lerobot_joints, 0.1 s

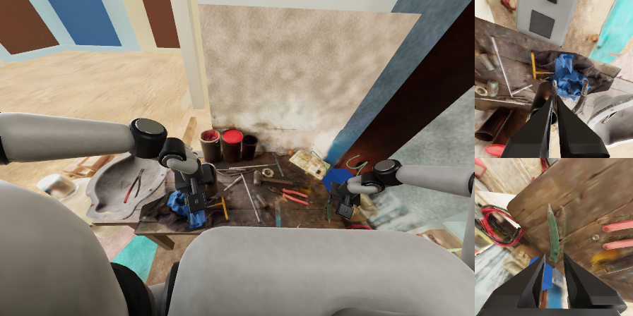R joints -48 74 -75 -91 -52 -34 -34, 353 -374 40, 0 0 -100, 50 86 0, 31. L joints -81 77 -95 -128 -32 -22 -59, 307 181 192, 1 0 -100, -33 95 0, 8. Torso joints 560. Base. Camera 65 62 614, 69 -1 -73, 1 -100 3
{"right_j1.pos": -47.9, "right_j2.pos": 74.3, "right_j3.pos": -75.1, "right_j4.pos": -90.6, "right_j5.pos": -51.6, "right_j6.pos": -34.1, "right_j7.pos": -33.8, "right_grip.pos": 34, "left_j1.pos": -81.1, "left_j2.pos": 77.3, "left_j3.pos": -95.4, "left_j4.pos": -128.1, "left_j5.pos": -32.0, "left_j6.pos": -22.3, "left_j7.pos": -58.6, "left_grip.pos": 8, "t1.pos": 560.0, "forward.pos": 0.0, "left.pos": 0.0, "turn_left.pos": 0.0}

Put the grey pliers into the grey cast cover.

{"right_j1.pos": -47.9, "right_j2.pos": 74.3, "right_j3.pos": -75.1, "right_j4.pos": -90.6, "right_j5.pos": -51.6, "right_j6.pos": -34.1, "right_j7.pos": -33.8, "right_grip.pos": 35, "left_j1.pos": -81.1, "left_j2.pos": 79.4, "left_j3.pos": -94.6, "left_j4.pos": -124.4, "left_j5.pos": -34.1, "left_j6.pos": -28.2, "left_j7.pos": -55.6, "left_grip.pos": 0, "t1.pos": 560.0, "forward.pos": 0.0, "left.pos": 0.0, "turn_left.pos": 0.0}
